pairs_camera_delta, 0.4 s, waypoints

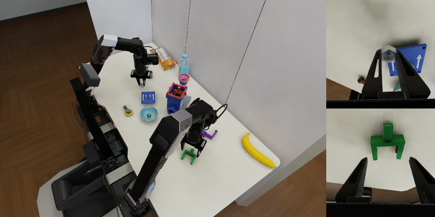R 121 192 851, -7 78 62, 86 36 -36, 69. L -123 -143 1113, 0 64 77, 99 9 -7, 23. Camera 831, 0 -64 -77

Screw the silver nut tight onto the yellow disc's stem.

R: position x=+0 y=+0 z=+0 rotation rx=+0.0 ry=+0.0 rz=+0.0 grip=+1 | L: position x=-31 y=+79 z=-81 rotation rx=+0.0 ry=-16.5 rz=-19.7 grip=-23
